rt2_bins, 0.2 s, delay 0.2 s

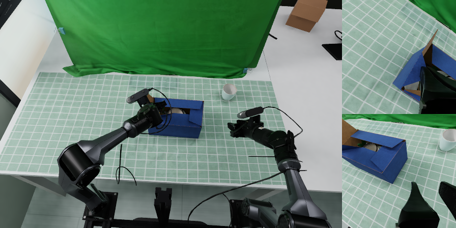R 305 -228 191, 62 40 -67, 43 -89 -14, 39. L 363 130 173, 60 14 -78, 49 -84 22, 0. Camera -121 29 938, 52 1 -85, 6 -100 3

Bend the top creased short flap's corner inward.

0 128 128 128 128 128 128 154 127 137 140 124 134 95 255
